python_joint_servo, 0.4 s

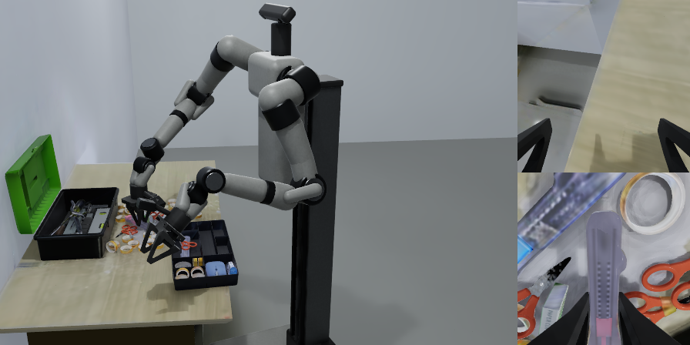R joints -24 49 -53 -97 -42 9 -63, 441 -200 21, 0 1 -100, 89 46 0, 22. L joints 20 20 6 -135 4 62 -2, 512 271 148, 74 11 -67, -2 -98 -18, 89. Torso joints 680. Base. Camera 750 1572 836, -36 -87 -34, -92 38 0
right.servo_j([-0.422, 0.853, -0.930, -1.691, -0.728, 0.158, -1.101])
right.gripper.move(0.022)
left.servo_j([0.357, 0.352, 0.098, -2.360, 0.068, 1.091, -0.027])
left.gripper.move(0.089)
torso.move(0.680)
base.move(0.000, 0.000, 0.000)

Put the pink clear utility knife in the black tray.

right.servo_j([-0.520, 0.987, -0.943, -1.899, -0.636, 0.212, -1.167])
right.gripper.move(0.000)
base.move(0.000, 0.000, -0.001)
